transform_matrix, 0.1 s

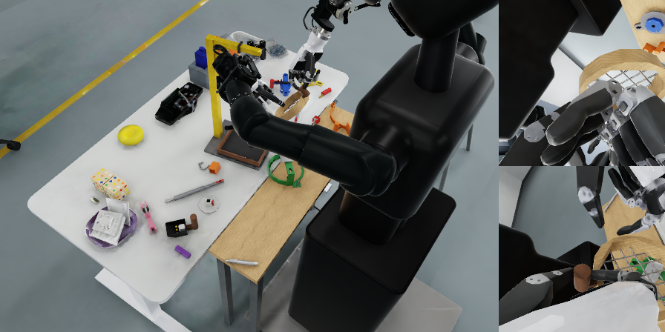R 339 -53 321, -45 77 -46, 68 -4 -73, 17, tips -15 125 191, -16 170 200, -26 128 150, -48 134 143, -69 139 137. L 362 7 290, -76 -57 -32, 64 -54 -55, 20, tips 57 135 191, 60 178 201, 60 135 146, 80 139 136, 101 145 128. Camera -145 775 1143, 40 -48 -78, -77 -64 0
right matrix: 0.577 0.684 -0.446 0.339 0.641 -0.041 0.766 -0.053 0.506 -0.728 -0.462 0.321; gripper: 0.017; thumb: -0.015 0.125 0.191; index: -0.016 0.170 0.200; middle: -0.026 0.128 0.150; ring: -0.048 0.134 0.143; little: -0.069 0.139 0.137
left matrix: -0.140 0.640 -0.756 0.362 0.623 -0.537 -0.570 0.007 -0.770 -0.550 -0.323 0.290; gripper: 0.020; thumb: 0.057 0.135 0.191; index: 0.060 0.178 0.201; middle: 0.060 0.135 0.146; ring: 0.080 0.139 0.136; little: 0.101 0.145 0.128

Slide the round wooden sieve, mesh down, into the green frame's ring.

right matrix: 0.578 0.683 -0.447 0.339 0.641 -0.041 0.766 -0.053 0.505 -0.729 -0.462 0.321; gripper: 0.000
left matrix: -0.140 0.640 -0.756 0.362 0.622 -0.537 -0.570 0.007 -0.770 -0.550 -0.323 0.290; gripper: 0.026; index: 0.060 0.177 0.200
